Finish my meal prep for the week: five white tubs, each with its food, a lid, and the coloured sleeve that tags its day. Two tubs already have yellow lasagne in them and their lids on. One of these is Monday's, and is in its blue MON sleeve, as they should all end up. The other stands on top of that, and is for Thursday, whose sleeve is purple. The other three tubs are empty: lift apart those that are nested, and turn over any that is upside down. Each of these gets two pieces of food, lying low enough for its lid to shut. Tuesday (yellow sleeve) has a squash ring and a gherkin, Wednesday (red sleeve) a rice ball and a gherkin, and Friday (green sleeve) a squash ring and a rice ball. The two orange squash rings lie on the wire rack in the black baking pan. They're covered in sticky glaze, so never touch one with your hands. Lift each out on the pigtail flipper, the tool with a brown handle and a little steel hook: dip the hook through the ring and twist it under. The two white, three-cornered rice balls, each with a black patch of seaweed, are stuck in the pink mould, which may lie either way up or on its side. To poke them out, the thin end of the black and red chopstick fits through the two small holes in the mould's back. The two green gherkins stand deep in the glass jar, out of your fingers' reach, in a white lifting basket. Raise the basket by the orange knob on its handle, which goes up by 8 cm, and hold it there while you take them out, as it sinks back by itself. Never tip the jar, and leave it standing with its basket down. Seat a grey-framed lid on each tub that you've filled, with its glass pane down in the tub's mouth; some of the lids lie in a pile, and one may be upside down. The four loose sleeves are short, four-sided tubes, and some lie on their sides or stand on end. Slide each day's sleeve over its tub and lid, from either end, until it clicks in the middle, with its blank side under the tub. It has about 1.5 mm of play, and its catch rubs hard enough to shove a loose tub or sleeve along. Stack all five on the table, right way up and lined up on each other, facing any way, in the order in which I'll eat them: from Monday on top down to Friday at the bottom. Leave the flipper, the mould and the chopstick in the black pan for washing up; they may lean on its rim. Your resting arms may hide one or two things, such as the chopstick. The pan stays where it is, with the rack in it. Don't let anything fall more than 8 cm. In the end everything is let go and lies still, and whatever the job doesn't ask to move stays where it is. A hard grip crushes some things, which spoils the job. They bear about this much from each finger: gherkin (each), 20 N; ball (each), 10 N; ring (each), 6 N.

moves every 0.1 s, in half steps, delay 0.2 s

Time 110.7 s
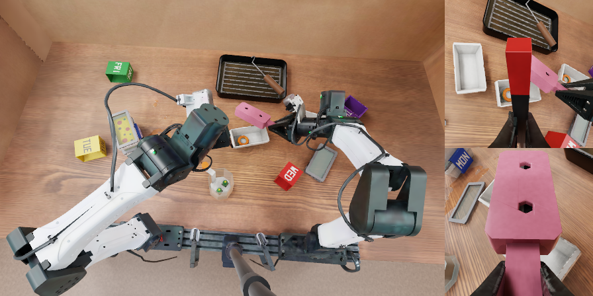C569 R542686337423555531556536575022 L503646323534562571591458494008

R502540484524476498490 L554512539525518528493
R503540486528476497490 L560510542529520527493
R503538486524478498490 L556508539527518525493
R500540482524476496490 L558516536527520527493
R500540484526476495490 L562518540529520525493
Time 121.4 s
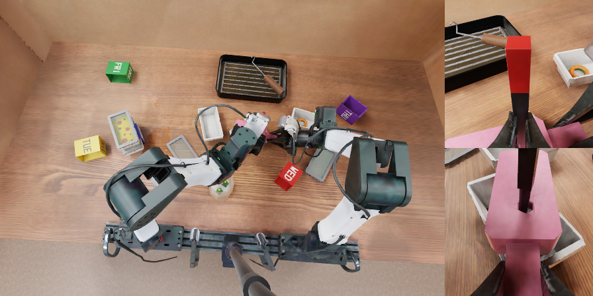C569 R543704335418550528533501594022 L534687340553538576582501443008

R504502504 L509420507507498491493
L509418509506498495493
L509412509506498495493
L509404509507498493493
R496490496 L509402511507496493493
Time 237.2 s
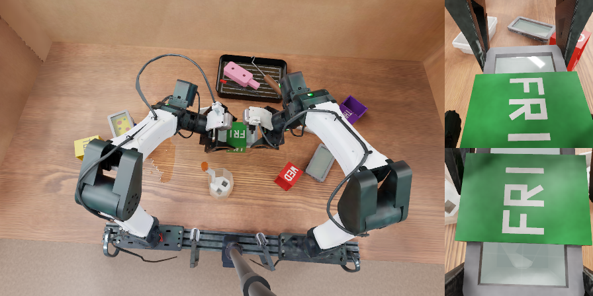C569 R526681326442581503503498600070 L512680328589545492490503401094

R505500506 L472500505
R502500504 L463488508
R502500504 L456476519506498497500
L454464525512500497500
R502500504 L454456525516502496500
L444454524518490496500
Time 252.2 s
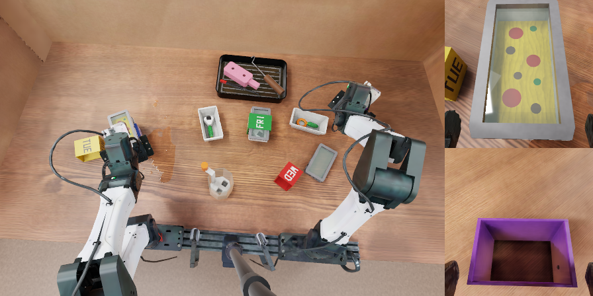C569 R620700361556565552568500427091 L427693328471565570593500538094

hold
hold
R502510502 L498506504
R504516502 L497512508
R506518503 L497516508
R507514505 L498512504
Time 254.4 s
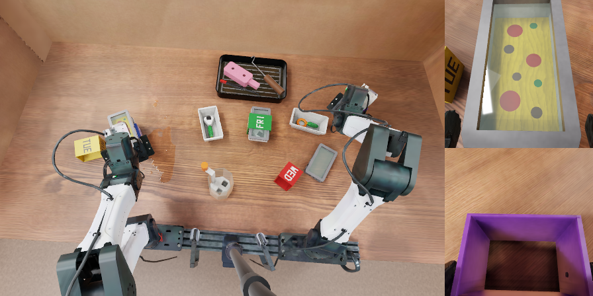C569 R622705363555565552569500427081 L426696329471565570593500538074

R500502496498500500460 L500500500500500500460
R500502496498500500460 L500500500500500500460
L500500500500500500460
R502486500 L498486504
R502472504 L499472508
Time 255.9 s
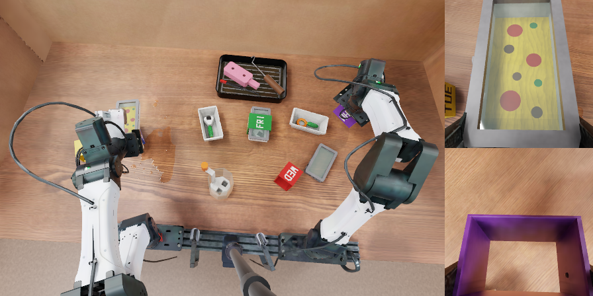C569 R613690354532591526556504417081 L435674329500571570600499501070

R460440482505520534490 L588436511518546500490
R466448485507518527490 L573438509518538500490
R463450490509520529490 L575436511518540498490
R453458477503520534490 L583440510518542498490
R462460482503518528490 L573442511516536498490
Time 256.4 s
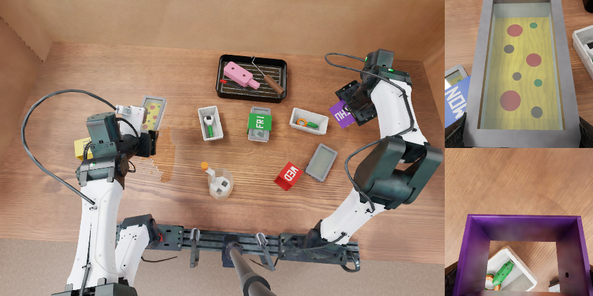C569 R606684350517596521546511412081 L448672329517570569597499477070

R458460484505518530490 L579448508516540496490
R454464479503520532490 L585448510516542496490
R460470480503516528490 L573446509516536496490
R456468478503518530490 L580442512516538496490
R449466473499520534490 L586442512518542494490
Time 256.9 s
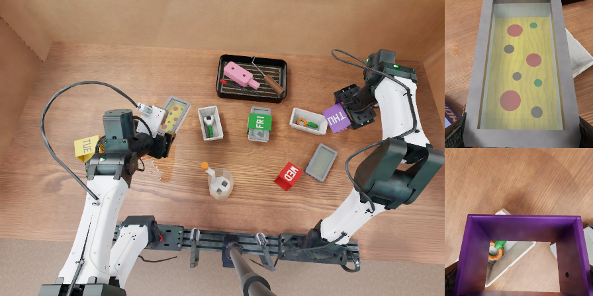C569 R599683344500599513534512407081 L463673328534570562589498454070

R457466476501518528490 L576444513518536494490
R456464478503518530490 L579446508515540492490
R449466471499520534490 L589444509515544492490
R455468472499516530490 L579442508515538492490
R449474469497518532490 L585442506515540492490
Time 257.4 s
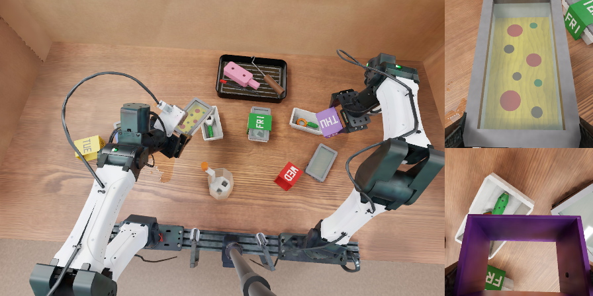C569 R592682339482598508523512403081 L476672328547570553576498435070

R444480459494518537490 L591442507517544490490
R450482461495516533490 L579444506515538490490
R446480461493518535490 L583446504513540491490
R441480458492518539490 L593444503515544490490
R448480463493516533490 L581444502513538489490
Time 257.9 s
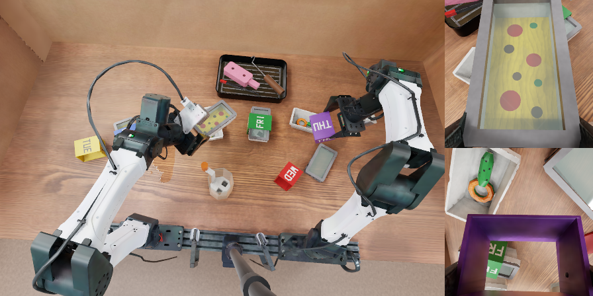C569 R584681335465594506512511401081 L489672329558570542560498420070

R446480465493518535490 L584448500513542489490
R440480460492520539490 L593446501513544489490
R448480463493516533490 L582448500513540487490
R433480471493516533490 L586458495511542487490
R417478474493514533490 L592464495511546487490
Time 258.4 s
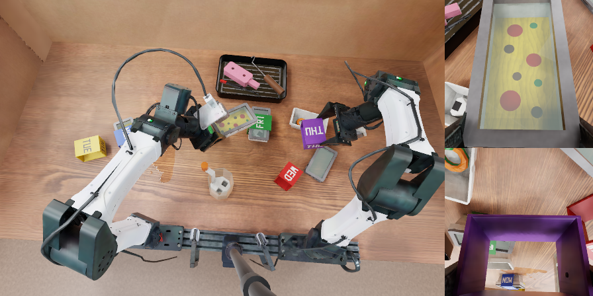C569 R576681328447585504502505400081 L503672329567570527540498408070

R427480477493512527490 L582460496511540487490
R446478487498508520490 L570476493509542487490
R469482491499506512490 L560484496511540487490
R477484490501504508490 L560490496509542487490
R479484490501504506490 L549480491509532485490
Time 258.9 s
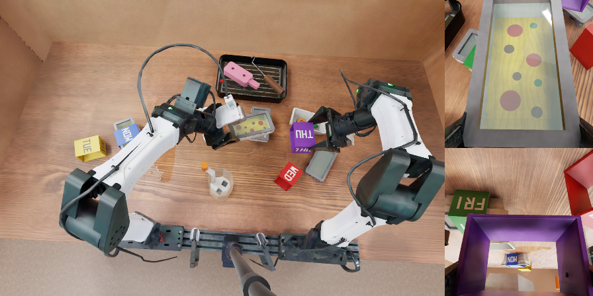C569 R569680326438578504495501400081 L513676329571570513520497402070

R479486490501502506490 L542472494508528483490
R481486490501502506490 L538470496510526483490
R483488492 L538476498509526485490
R489492495 L534478501509524485490
R494496497 L534472501509522485490
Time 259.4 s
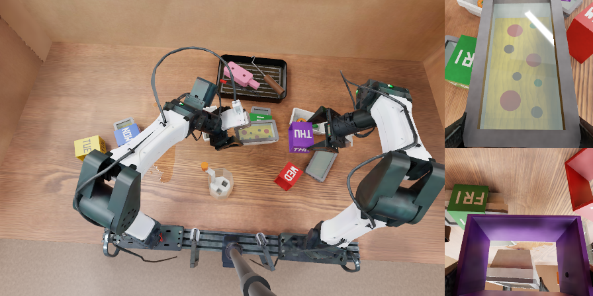C569 R567678325436577505494501400081 L517682328572570502507497400070

L534468501508522483490
L532468501506520483490
L532468501506520483490
L530466501505516485490
L528462501505514485490
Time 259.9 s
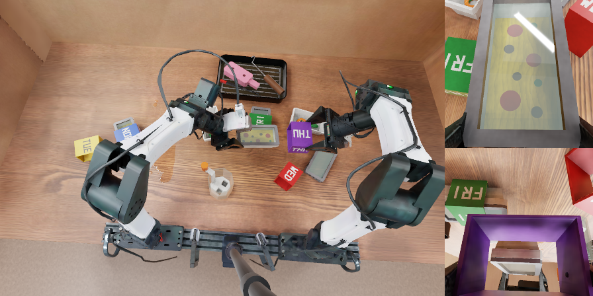C569 R566678325436576505493501400081 L518686328572569497498498400070

L526458499505510485490
L526456499505510485490
L524456500503508486490
L524456500503508486490
L524456500503508486490
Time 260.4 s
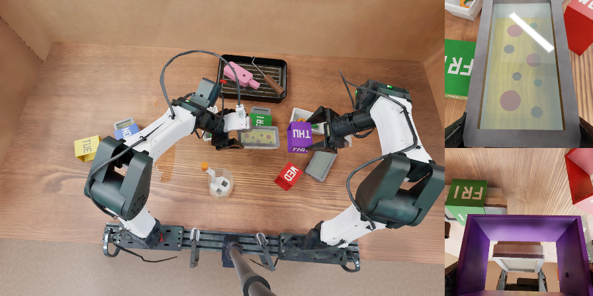C569 R566678325436576505493501400081 L518686328572569496496498400070

L522464498503508488490
L516478494501506492490
L509488493500504496490
L504494498
L500496500
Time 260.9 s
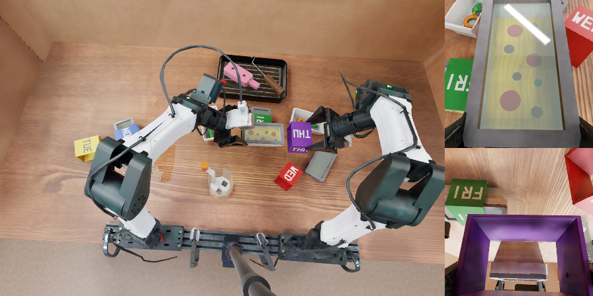C569 R566678325436576505493501400081 L522682328576565494493500400070

hold
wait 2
R492496505
R487492507
R481492508
R481492508
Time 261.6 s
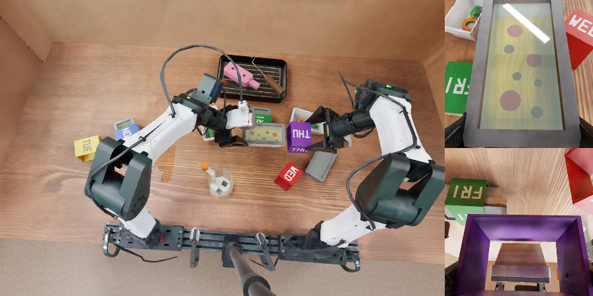C569 R565678325436576504494501400081 L522681328576565494492500400070

R481492508
R481496508
R482500506
R484504504
R490510503
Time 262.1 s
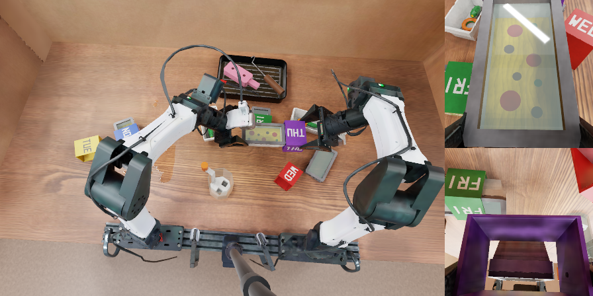C569 R560677326436577504495501400081 L522681328576565494492500400070

R496512502
R498514502
R498514502
R498516502
R498510502
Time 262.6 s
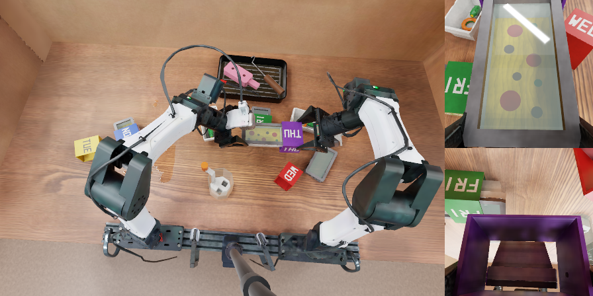C569 R560680326437577505494501400081 L522681328576565494492499400070

R500508500
R500506500
R500506500
R500504500
R500504502
R500504502
hold
R500504500
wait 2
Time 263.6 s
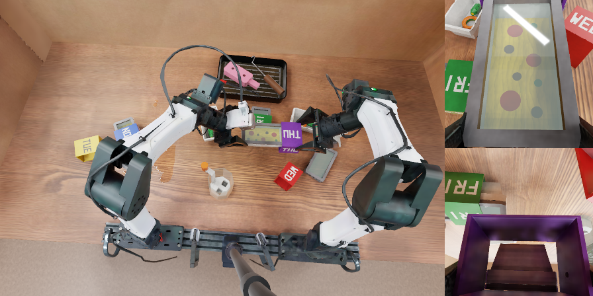C569 R559680326436576505493501400081 L521681328576565494492500400070

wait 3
R496502500
R492502501
R486500501 L502498500
R484498500498498502490 L502500500500502496490
R488496499
R488494499498498504490 L500502502502502496490
R486492499499498506490 L500504502501502494490
R486492501 L500506500
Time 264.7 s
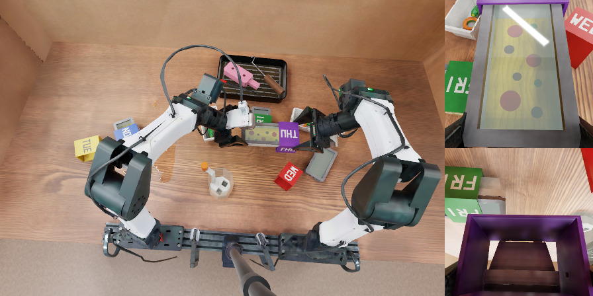C569 R557680326434575505494501400081 L522681328576565494492500400070

R490494501 L500508498
R492496501 L498508496
R496498500 L498508498
R496498500 L498508498
R496498500 L498508498
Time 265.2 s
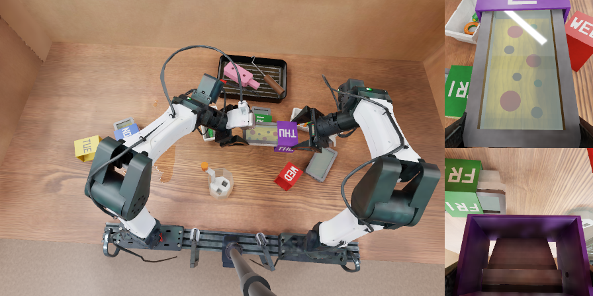C569 R556680326433574505494501400081 L522681329577563494491502400070

R496498500 L498508496
L498506496
L498506498
L498506500
R500498502 L498504500
R500498504 L498504500
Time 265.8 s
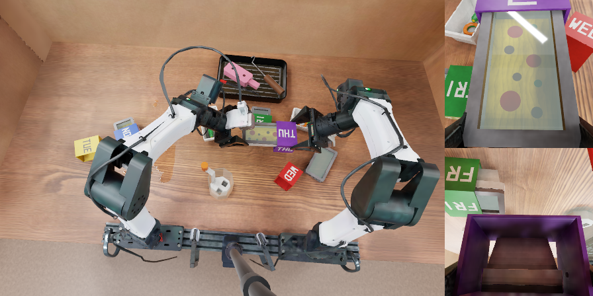C569 R555680326433574504495501400081 L522681328578562494491501400070

R500498504 L498504500
R500498504 L498504500
L498504500
L498504500
L498504500
L498504500
R490498501500500502490 L498506502
R478498502501500506490 L498506502502502500490
R472500503501500506490 L500506502
R466498501499498510490 L500506502502504498490
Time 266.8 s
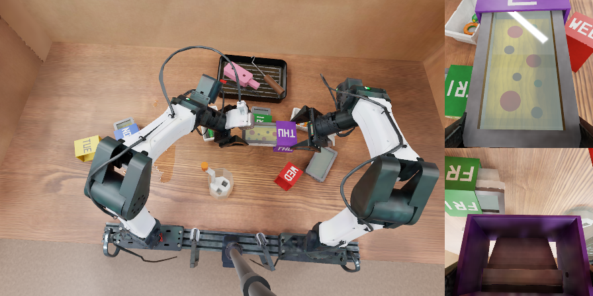C569 R555680327433574504495501400081 L522681329578562494492501400070

R462498498499498510490 L504504500
R458496498499500510490 L508502497
R453496495497500512490 L510502495
R453494493497500512490 L512500495
R451492491499500514490 L511498493
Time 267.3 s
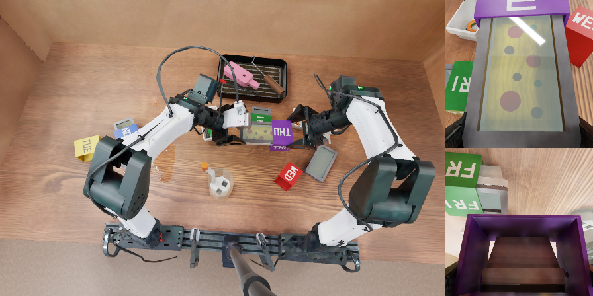C569 R551681328435576504496501400081 L520682330578563495492503400070

R447492489499500514490 L513498491498504496490
R442488488499500514490 L513494489
R448486487499500512490 L513490487498504498490
R453486489499500510490 L511490487
R457486488501500508490 L507490489
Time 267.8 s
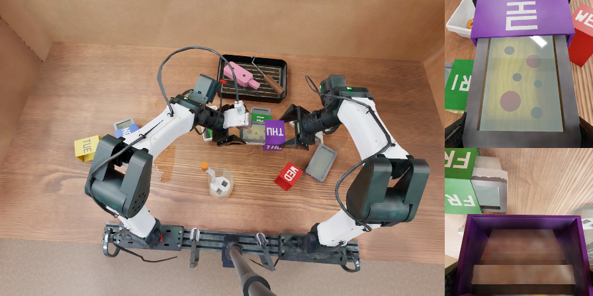C569 R546681329435576503496500400081 L521683330578563495492502400070

R461484490503502508490 L507490491500502500490
R465484491503502506490 L507490491
R467484491503502506490 L507488491
R467486493503502506490 L505488493500502502490
R473486493505502506490 L503488494
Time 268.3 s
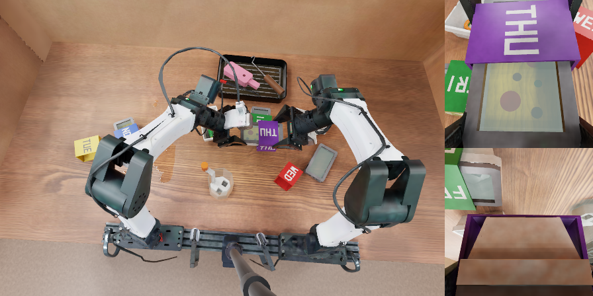C569 R541681328436577502495499400081 L521683329578563494492501400070

R479484494504502504490 L504486498502500502490
R483484496505502506490 L504488500
R486486497507500505490 L502490500
R486486497507500505490 L502490500
R486486497507500505490 L502490500
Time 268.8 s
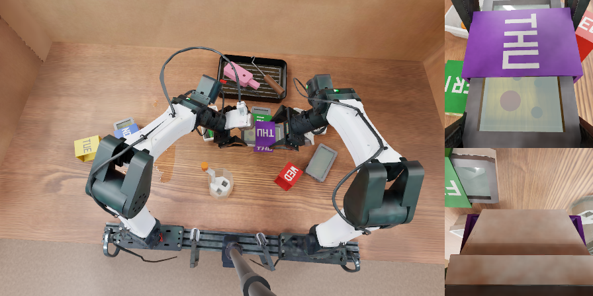C569 R540681328436577502494498400081 L521683328577563493492499400070

R490488497505500506490 L500492500
R496490500 L494494503
R496492500 L494496503
R496494500 L494498503
R498496500 L494498503
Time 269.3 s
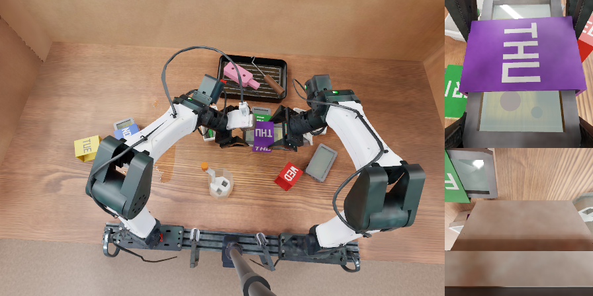C569 R538680327436576503494499400081 L522682328577564493490501400070

R498496500 L494500503
L496500502
L496500502
L496500502
L496500502
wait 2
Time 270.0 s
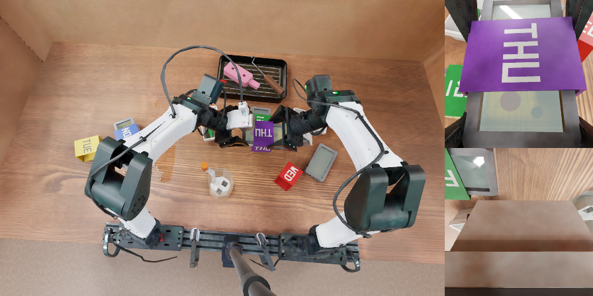C569 R538680327435576503494500400081 L522681328577564494491502400070

hold
hold
hold
R500500500500500500515
R500500500500500500515
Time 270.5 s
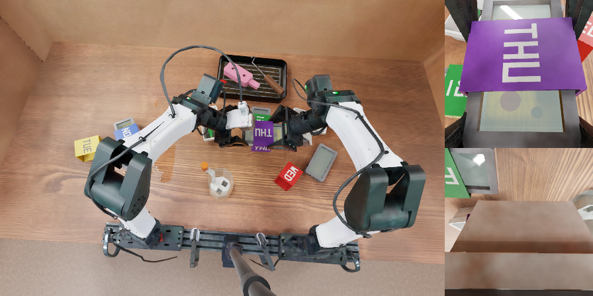C569 R538680327435575503495500400081 L522681328577563494491501400070

R502500500500500500512
R512510499499502490500 L496506504
R514514499499502486500 L497508506
R514514499499502486500 L497508506
R522504500499502488500 L496508504
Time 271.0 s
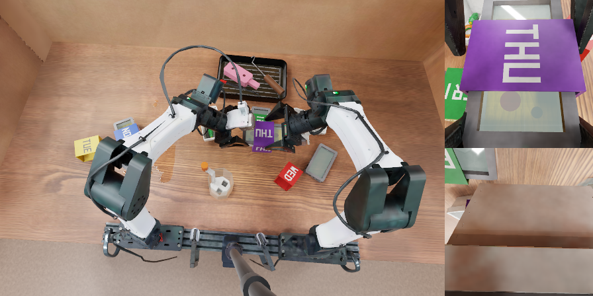C569 R536678327430572504495501400094 L522680327578562492490500401070

R528494497499502490500 L496508504
R534476499 L496508504
R539462508506500495500 L496506504
R541454510510498497500 L498504502
R541454510510496497500 L498504502
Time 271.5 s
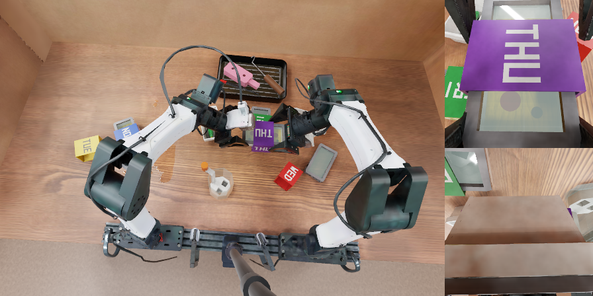C569 R540676326433575502493496400094 L522681328577563493490501400070

R543454506515490490500
R547452503522484484500
R542460500527476473500
R538466496533470469500
R535472492535468464500
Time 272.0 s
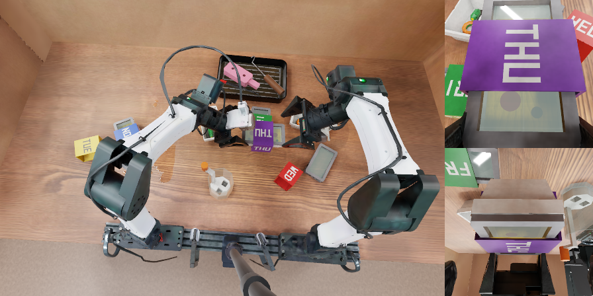C569 R548667325437578504497503400094 L522681328577563494491501400070

R535476490532468463500
R535478488532468461500
R537480490532468461500
R537482486530466461500
R537484484530466459500
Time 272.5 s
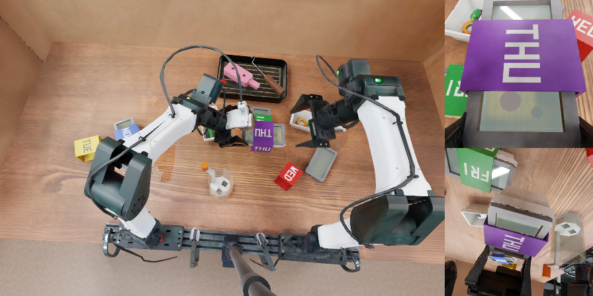C569 R554661323452587512516522404094 L522681328577563494491501400070

R536488482528466459500 L506502503498484500490
R538492482528466459500 L511502507498468500490
R540502482526468459500 L513500505494454503490
R542512480524468457500 L513490505494448503490
R544516480522468458500 L511484513494444501490
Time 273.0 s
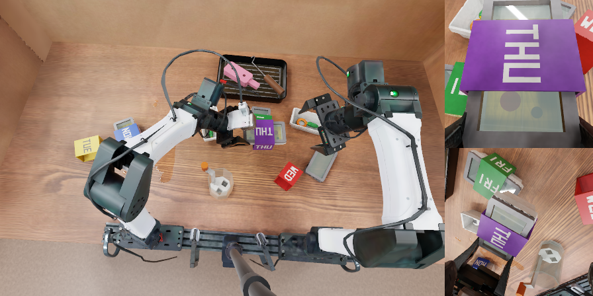C569 R559655319468592524539536415094 L524684329578563502501502400070

R544516480522468458500 L508486517494440501490
R544516480520468458500 L506490520494438503490
R544516480520470458500 L504492522496436502490
R544518480520470458500 L505488528498434502490
R546518479520470458500 L501486532500434502490
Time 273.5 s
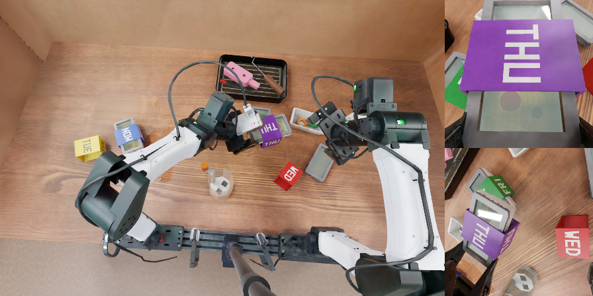C569 R565655315483591538562540432094 L528684329573564524532499405070

R548520479520470456500 L500482536504432502490
R546520479520470456500 L498480536506432499490
R546522479518470456500 L496480539506430499490
R544524480516470458500 L496480541506428501490
R542528480516470458500 L496480545508428501490
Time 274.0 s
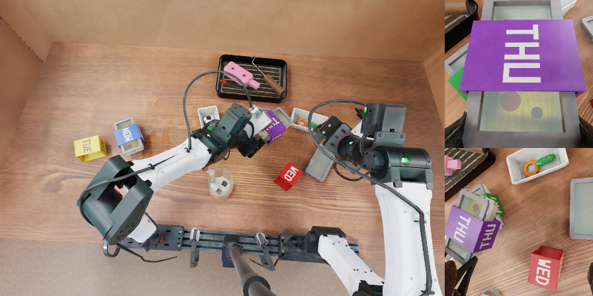C569 R572656310496583555580536452094 L532685330561566544560497420070

R538530480516470458500 L501478548510428501490
R534534482516468458500 L503474552512428499490
R530536483516468460500 L503468552514426499490
R526538483514466462500 L503466552516426498490
R520538484514464462500 L501464550516426498490
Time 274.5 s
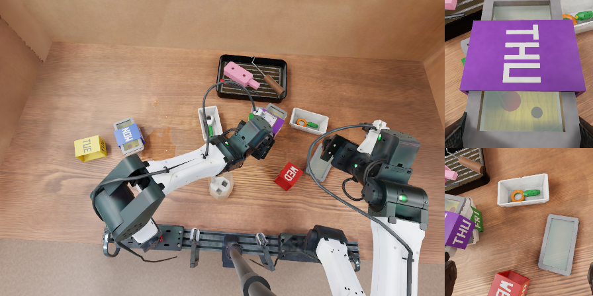C569 R581658306507571570593521470094 L534687331540570559584498445070

R517538486516462462500 L499468548518432498490
R513540487517460464500 L499474546520438496490
R531518491510468475500 L494480543522454496490
R546500495501474486500 L489484535522466498490
R559484502499476492500 L489488531520476502490
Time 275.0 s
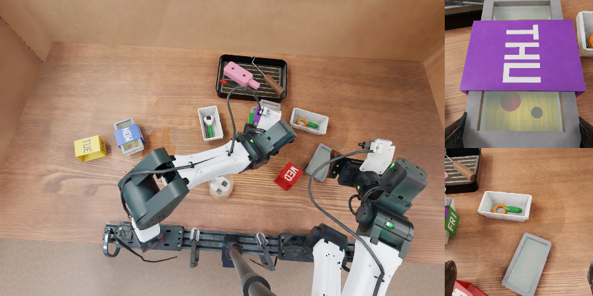C569 R589662302512558581599502483094 L536689334520571567596498473070

R537478508502478496500 L491484527520482504490
R539466510505478493500 L488492525519484506490
R549462505506482495500 L488498523519486506490
R567460505504486496500 L486506521517486508490
R549472505504486496500 L480508518515486511490
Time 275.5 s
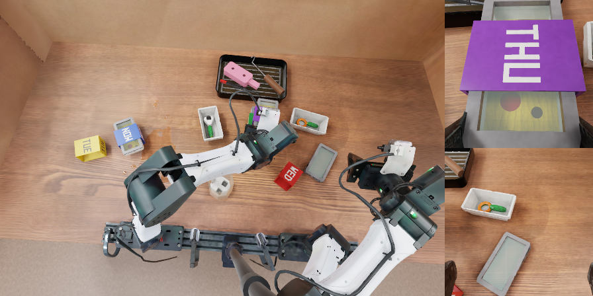C569 R601659301510559580599500487094 L538689336520569570597495477070

R541474506506486495500 L476512517513486513490
R539474504504488496500 L476508517515486513490
R541470504504490496500 L478506518515486513490
R537476504504492496500 L476506519515486513490
R533484505504494498500 L476506519515486513490
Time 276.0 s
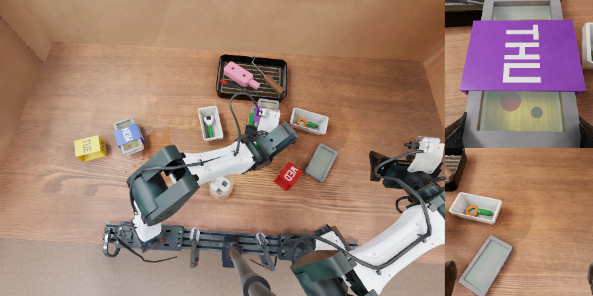C569 R611655301508560580600500490094 L538692336520569570597495477070

R526484503504494498500 L476502519515486513490
R522486504504494500500 L476502519515486513490
R520488504502494500500 L476502519515486513490
R519490504 L476502519515486513490
R515492505 L476506519515486513490
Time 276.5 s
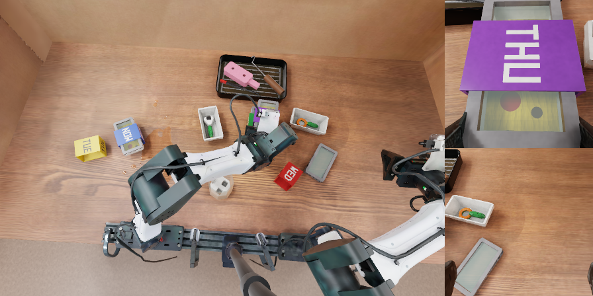C569 R616653301507559580600499492094 L538693337520569570597495477070

R508496503 L476512519515486513490
R506496503 L476510517513486513490
R506496503 L474508517513486513490
R504498504 L473506515513486513490
L473506515513486513490
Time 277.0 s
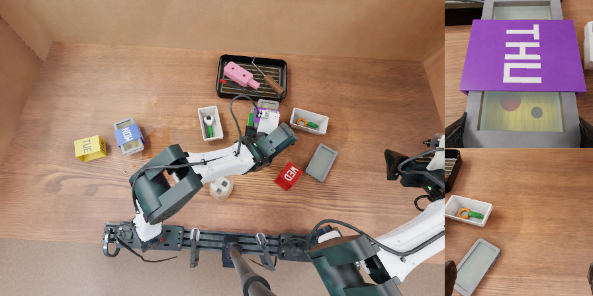C569 R618652301506559580600499493094 L538693337520568571597494478070

L473506515511488513490
L473506515511488513490
L475506515511488513490
L479504512509490511490
L483502510507492509490
